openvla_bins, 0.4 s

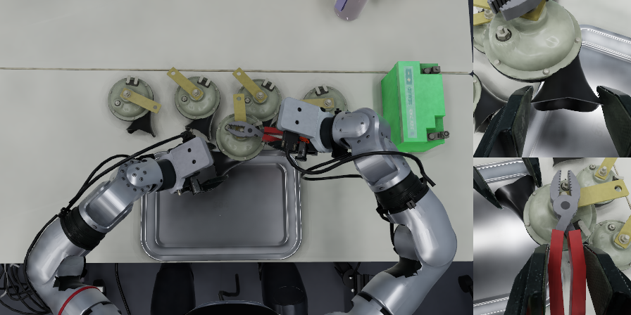R 64 -37 782, -73 0 68, 20 -95 22, 27. L -35 9 821, 74 -16 66, 37 91 -19, 54. Camera 915, 1 -18 -98

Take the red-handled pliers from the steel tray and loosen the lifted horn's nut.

129 124 128 128 125 112 0 124 124 129 128 131 146 40
